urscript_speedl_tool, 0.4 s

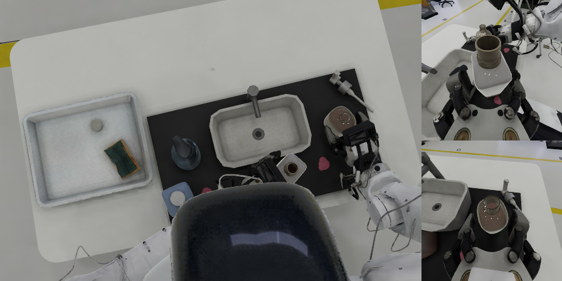R 323 1272 240, -36 35 86, 92 0 39, 77. L 180 1225 114, 79 31 53, 55 0 -83, 84. Camera 1348, 0 99 15, 100 0 0

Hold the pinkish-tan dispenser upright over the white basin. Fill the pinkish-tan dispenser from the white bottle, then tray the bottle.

speedl(in_tool([-0.001, -0.003, 0.001, 0.00, 0.01, 0.00]), a=5) # right
rq_move(211) # right
speedl(in_tool([0.002, 0.002, 0.002, -0.02, 0.00, 0.00]), a=5) # left
rq_move(203) # left
